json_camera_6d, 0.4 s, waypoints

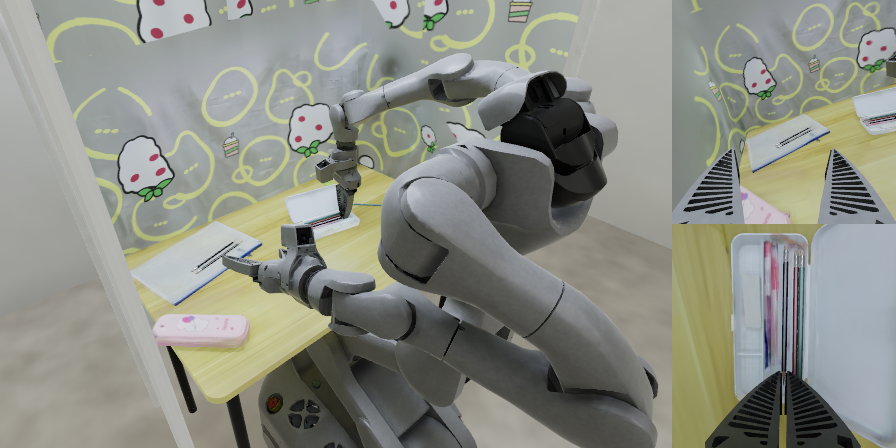R 28 -32 1373, 0 83 56, -50 -49 72, 5. L -174 70 891, -59 -13 79, 81 -7 59, 119. Camera 765, 0 -83 -56
{"right": {"position": [0.028, -0.032, 1.373], "rotation": [-0.868, 0.282, -0.409, -0.497, -0.487, 0.718], "gripper": 0.005}, "left": {"position": [-0.174, 0.070, 0.891], "rotation": [0.026, -0.989, -0.148, 0.806, -0.067, 0.589], "gripper": 0.119}}

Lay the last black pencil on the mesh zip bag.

{"right": {"position": [0.029, -0.042, 1.367], "rotation": [-0.868, 0.281, -0.409, -0.497, -0.487, 0.718], "gripper": 0.000}, "left": {"position": [-0.174, 0.070, 0.891], "rotation": [0.026, -0.989, -0.147, 0.806, -0.067, 0.589], "gripper": 0.119}}
